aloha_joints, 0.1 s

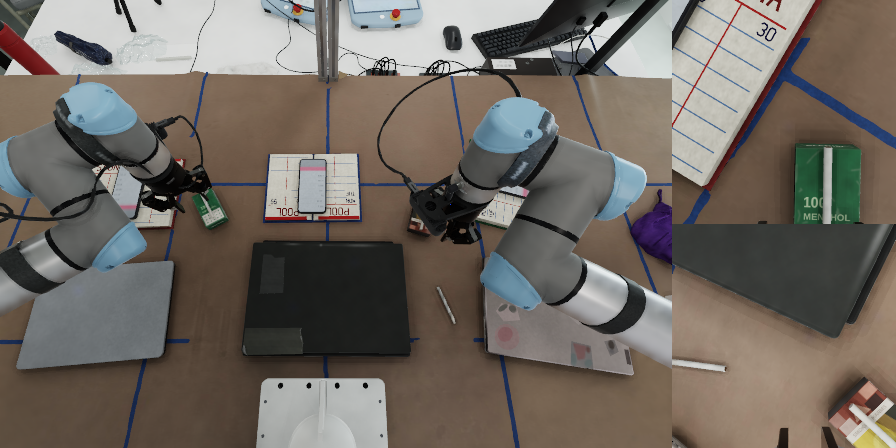R joints 40 -65 105 -99 122 -59, 425 -260 99, -14 -4 -99, 89 42 -14, 26. L joints -46 -114 -94 -98 -120 -86, 513 320 71, -1 0 -100, 52 -85 0, 58. Camera 226 -17 691, 35 -1 -94, -1 -100 1
[-0.804, -1.997, -1.635, -1.702, -2.103, -1.507, 0.66, 0.699, -1.140, 1.827, -1.727, 2.123, -1.031, 0.30]

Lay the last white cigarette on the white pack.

[-0.808, -1.805, -1.900, -1.627, -2.105, -1.505, 1.00, 0.627, -1.203, 1.893, -1.800, 2.153, -0.415, 0.30]
